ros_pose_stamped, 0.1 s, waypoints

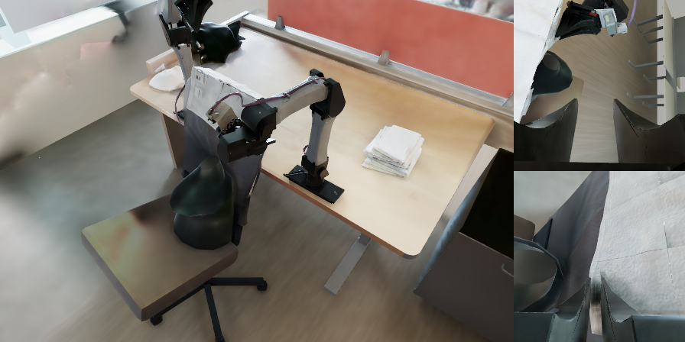R -215 -94 274, 20 92 -32, 91 -6 40, 9. L -92 134 521, -30 -90 -31, -58 -9 81, 35. Camera -783 -674 965, 53 44 -73, 63 -78 -1
right_pose: {position: {x: -0.2152, y: -0.0943, z: 0.2741}, orientation: {x: -0.507, y: -0.636, z: -0.522, w: 0.257}}
right_gripper: {position: 0.0086}
left_pose: {position: {x: -0.0922, y: 0.1338, z: 0.5209}, orientation: {x: 0.734, y: -0.340, z: 0.069, w: 0.584}}
left_gripper: {position: 0.0347}

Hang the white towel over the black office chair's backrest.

right_pose: {position: {x: -0.2152, y: -0.0943, z: 0.2741}, orientation: {x: -0.506, y: -0.636, z: -0.525, w: 0.253}}
right_gripper: {position: 0.0398}
left_pose: {position: {x: -0.0922, y: 0.1338, z: 0.5209}, orientation: {x: 0.732, y: -0.341, z: 0.067, w: 0.585}}
left_gripper: {position: 0.0352}
